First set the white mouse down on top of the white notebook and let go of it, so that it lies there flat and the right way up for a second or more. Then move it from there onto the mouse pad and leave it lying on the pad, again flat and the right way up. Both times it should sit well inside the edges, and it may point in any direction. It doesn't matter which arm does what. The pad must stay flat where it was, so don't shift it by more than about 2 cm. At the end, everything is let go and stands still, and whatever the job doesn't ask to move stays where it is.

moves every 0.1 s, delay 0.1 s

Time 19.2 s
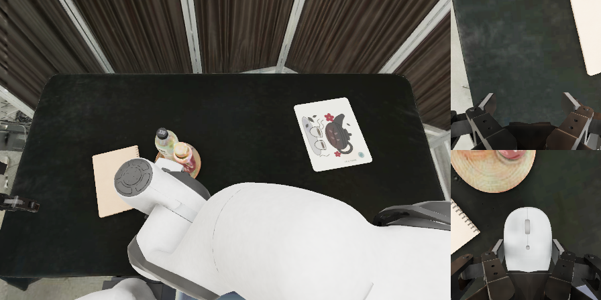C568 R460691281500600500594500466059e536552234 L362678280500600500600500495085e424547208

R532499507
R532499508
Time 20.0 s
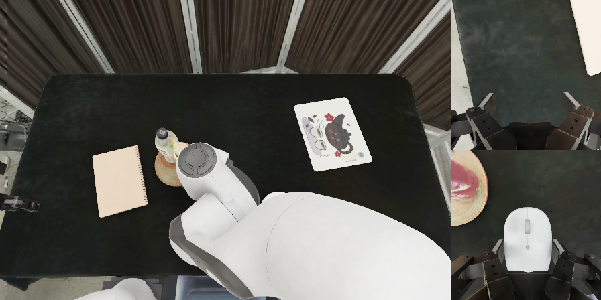C568 R489692289500600500594500466059e543549226 L362678280500600500600500495085e424547208

R530500515
R529500515
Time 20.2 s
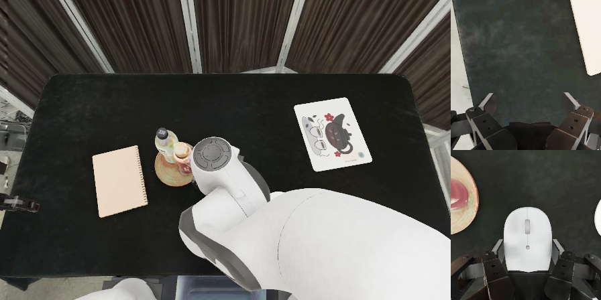C568 R495692292500600500594500466059e544548226 L362678280500600500600500495085e424547208

R529500515
R530500516
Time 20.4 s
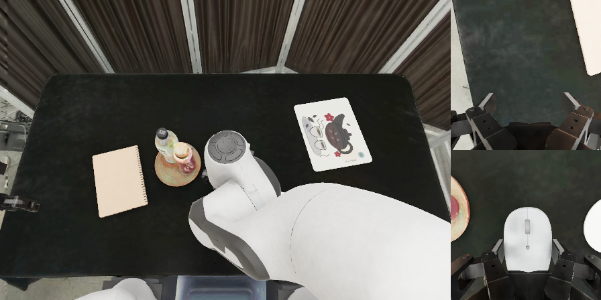C568 R501692295500600500594500466059e545548226 L362678280500600500600500495085e424547208

R529500516
R529501517
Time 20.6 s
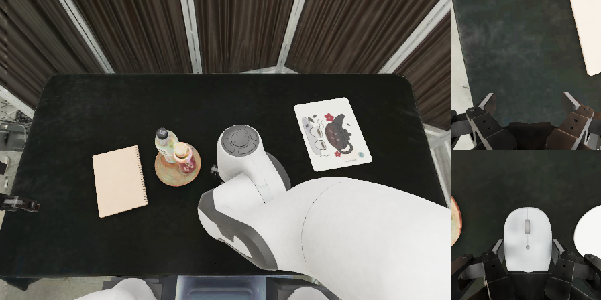C568 R506692298500600500594500466059e546548226 L362678280500600500600500495085e424547208

R528501517
R528502518
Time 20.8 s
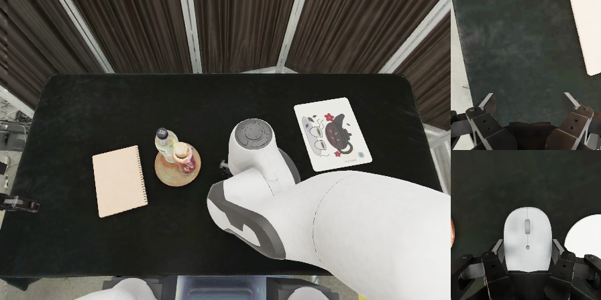C568 R513692302500600500594500466059e548548227 L362678280500600500600500495085e424547208

R528501519
R528501519
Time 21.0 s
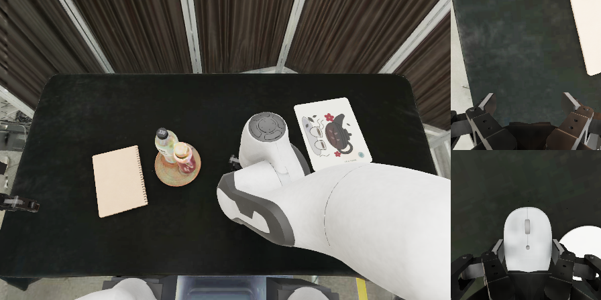C568 R519693306500600500594500465059e549549229 L362678280500600500600500495085e424547208

R528501518
R529502518
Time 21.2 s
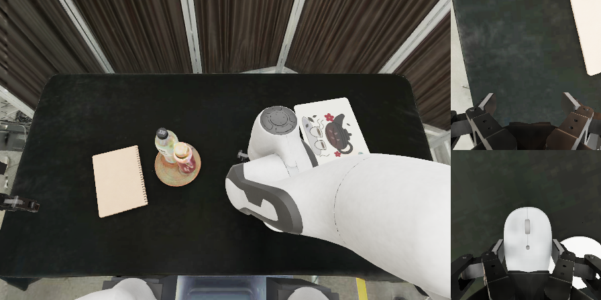C568 R525693309500600500594500465059e550549231 L362678280500600500600500495085e424547208

R528502518
R528501518
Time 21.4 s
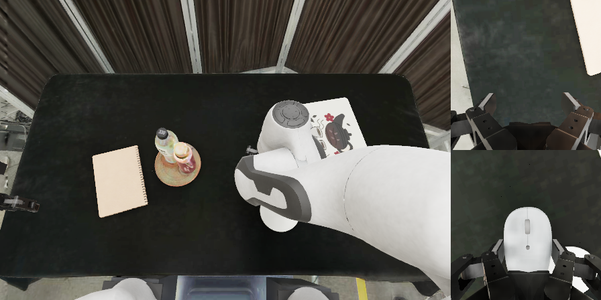C568 R531694313500600500594500466059e552550233 L362678280500600500600500495085e424547208

R529501518
R528501518
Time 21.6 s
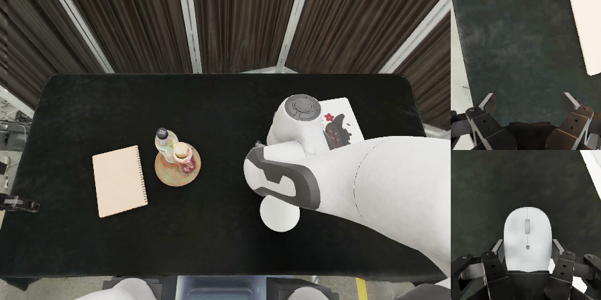C568 R538694317500600500594500465059e553550235 L362678280500600500600500495085e424547208

R527501518
R528501518
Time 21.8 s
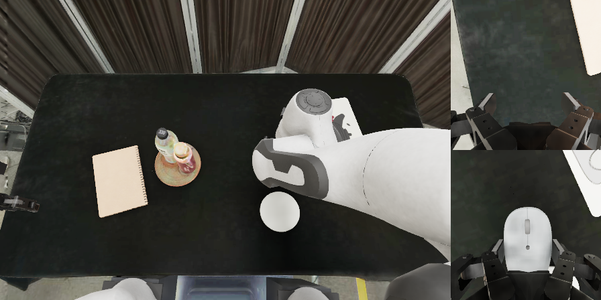C568 R542694319500600501594500465059e554551237 L362678280500600500600500495085e424547208

R529501518
R528502517
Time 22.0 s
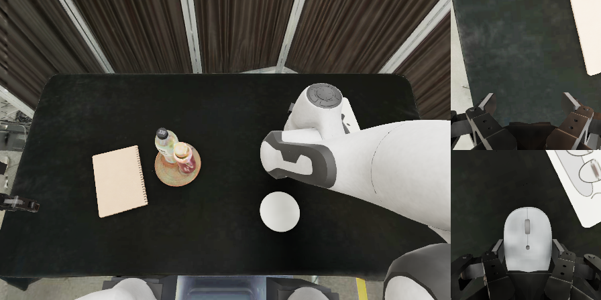C568 R549695324500600501594500466059e556552240 L362678280500600500600500495085e424547208

R528503518
R528503518
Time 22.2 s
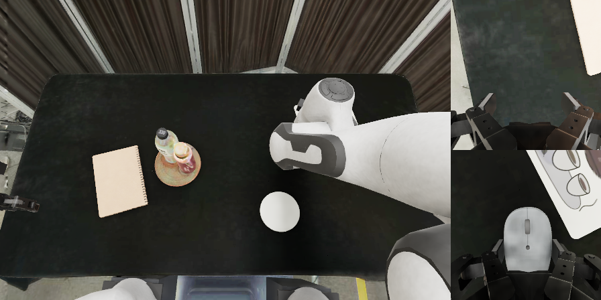C568 R556695327500600500594500465059e558553243 L362678280500600500600500495085e424547208

R528502518
R529502518
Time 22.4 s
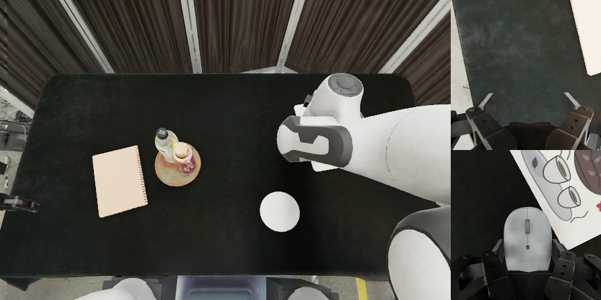C568 R560696330500600501594500466059e560554245 L362678280500600500600500495085e424547208

R527503518
R527503518
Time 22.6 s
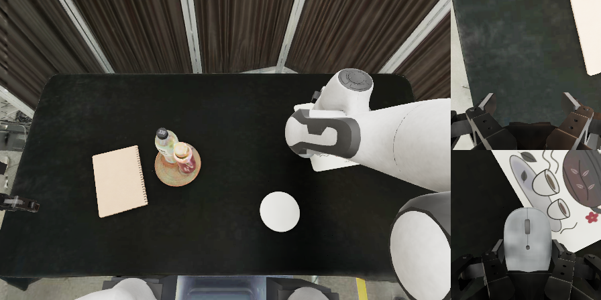C568 R566696334500600501594500466059e561555247 L362678280500600500600500495085e424547208

R528504517
R527504518
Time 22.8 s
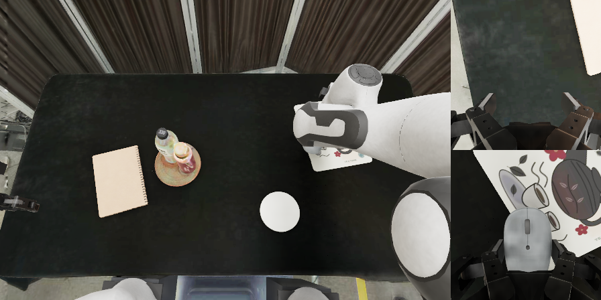C568 R572697337500600500594500465059e564557250 L362678280500600500600500495085e424547208

R527506518
R527507518
